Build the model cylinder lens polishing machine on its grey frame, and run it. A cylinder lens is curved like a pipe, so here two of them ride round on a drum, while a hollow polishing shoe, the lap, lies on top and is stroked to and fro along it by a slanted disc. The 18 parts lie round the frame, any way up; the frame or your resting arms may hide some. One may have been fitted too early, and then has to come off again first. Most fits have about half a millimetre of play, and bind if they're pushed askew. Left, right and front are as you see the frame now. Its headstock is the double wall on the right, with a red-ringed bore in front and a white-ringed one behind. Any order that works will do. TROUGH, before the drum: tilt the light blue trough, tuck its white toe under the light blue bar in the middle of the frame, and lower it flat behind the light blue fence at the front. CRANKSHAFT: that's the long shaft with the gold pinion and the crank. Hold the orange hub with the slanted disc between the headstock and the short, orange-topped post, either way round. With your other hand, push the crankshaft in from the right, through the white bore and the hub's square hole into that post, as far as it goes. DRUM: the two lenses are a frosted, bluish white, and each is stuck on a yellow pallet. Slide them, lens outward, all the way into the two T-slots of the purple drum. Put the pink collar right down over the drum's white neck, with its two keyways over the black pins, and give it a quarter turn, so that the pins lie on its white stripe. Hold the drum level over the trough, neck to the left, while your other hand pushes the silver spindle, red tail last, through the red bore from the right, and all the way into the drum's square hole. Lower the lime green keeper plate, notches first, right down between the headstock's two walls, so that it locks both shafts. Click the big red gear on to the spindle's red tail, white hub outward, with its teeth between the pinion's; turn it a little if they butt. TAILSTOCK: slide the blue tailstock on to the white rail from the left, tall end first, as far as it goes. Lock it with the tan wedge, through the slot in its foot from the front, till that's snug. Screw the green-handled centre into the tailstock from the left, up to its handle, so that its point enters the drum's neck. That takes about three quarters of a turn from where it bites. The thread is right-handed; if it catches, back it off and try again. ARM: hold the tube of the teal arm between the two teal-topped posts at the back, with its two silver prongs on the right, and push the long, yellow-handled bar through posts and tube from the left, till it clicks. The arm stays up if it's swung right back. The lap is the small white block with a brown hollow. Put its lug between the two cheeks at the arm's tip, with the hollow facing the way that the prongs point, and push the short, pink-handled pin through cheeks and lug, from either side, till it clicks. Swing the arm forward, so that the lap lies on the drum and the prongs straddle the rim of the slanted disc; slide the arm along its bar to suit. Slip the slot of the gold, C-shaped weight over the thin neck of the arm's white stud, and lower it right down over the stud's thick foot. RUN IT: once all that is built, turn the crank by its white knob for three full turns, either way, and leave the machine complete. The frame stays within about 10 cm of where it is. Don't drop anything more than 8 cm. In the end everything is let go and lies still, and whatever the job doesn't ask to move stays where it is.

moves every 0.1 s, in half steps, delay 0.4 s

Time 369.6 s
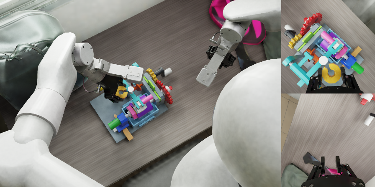C572 R563762362500600500413500550024e633657353 L485770341547588491481500402042e443676277

hold
hold
hold
L508500502499498502490
L515500506498498503490
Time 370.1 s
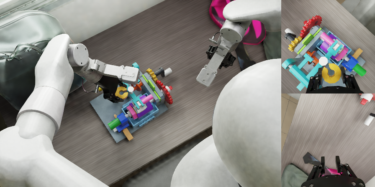C572 R563762362500600500413500550024e633657353 L485771341549586490479500402042e444676279

L521498508
L524498507
L518500506
L515498506e508484514
L513498505e508482514
L511498504
L510500503
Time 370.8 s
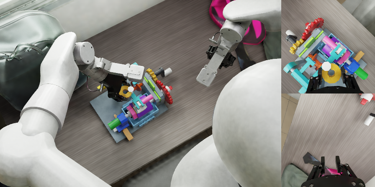C572 R563762362500600500413500550024e633657353 L488771342548587489480499402042e445676281

L512498503
L513498505
L511498504
L505498503
hold
